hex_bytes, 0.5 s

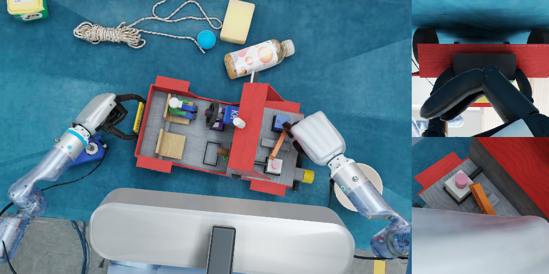R 202 988 164, -54 84 -9, -53 -26 81, 9, tips -27 101 104, -49 109 129, -53 87 95, -55 85 65, -70 83 53. L -169 1039 219, 95 26 -19, 20 0 98, 81, tips 28 86 132, 44 151 140, 38 76 82, 48 74 63, 62 70 51. Camera 1112, 0 99 17, 100 0 0

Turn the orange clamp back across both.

7E689381F800800800EBE800800800800800800800800800800800800800800800800800800800800800A13800800800800800800800800800800800800800800800
